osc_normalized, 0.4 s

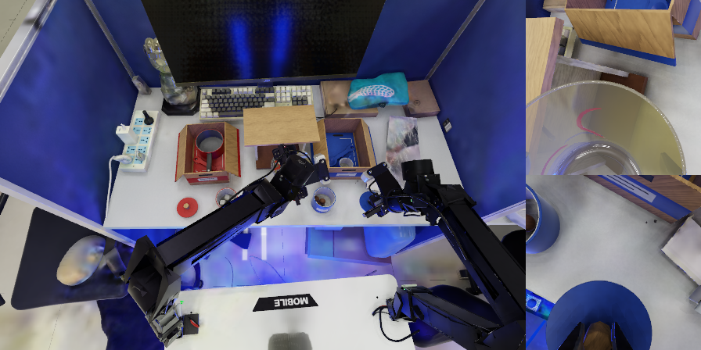R 279 -278 116, 36 18 -92, 43 -90 -1, 17. L 382 -56 170, 70 -32 -64, -71 -22 -67, 78. Camera 36 48 833, 44 -2 -90, -7 -100 -2

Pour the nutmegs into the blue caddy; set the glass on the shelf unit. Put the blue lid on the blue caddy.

[-0.007, 0.531, -0.072, -0.005, 0.002, 0.030, 0.97, 0.078, 0.139, 0.345, -0.607, 0.162, 0.327, -0.43]
